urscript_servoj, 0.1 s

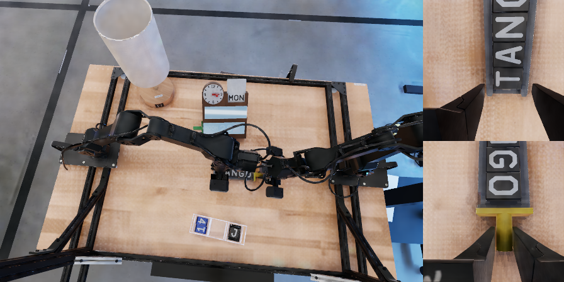R joints 11 91 30 1 6 10, -44 -146 16, 1 50 -86, 100 -1 0, 14. L joints -4 133 108 -63 0 -5, -42 10 44, 0 -1 -100, -100 1 0, 44. Camera -241 29 905, 34 2 -94, 7 -100 0
servoj([0.1944, 1.5920, 0.5315, 0.0147, 0.0989, 0.1754]) # right
rq_move(211) # right
servoj([-0.0771, 2.3244, 1.8805, -1.1013, 0.0018, -0.0804]) # left
rq_move(113) # left

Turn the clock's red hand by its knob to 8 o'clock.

rq_move(255) # right
servoj([-0.0771, 2.3237, 1.8779, -1.0999, 0.0018, -0.0804]) # left
rq_move(109) # left
